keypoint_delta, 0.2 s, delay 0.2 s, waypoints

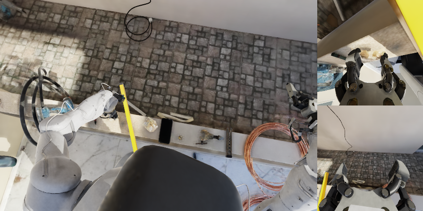R 479 566 218, 9 24 97, 100 2 -9, 120. L -300 1182 239, -10 98 -14, 82 0 -58, 53. Camera 1214, 0 97 25, 100 0 0

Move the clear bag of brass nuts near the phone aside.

L500487502468500521533501474
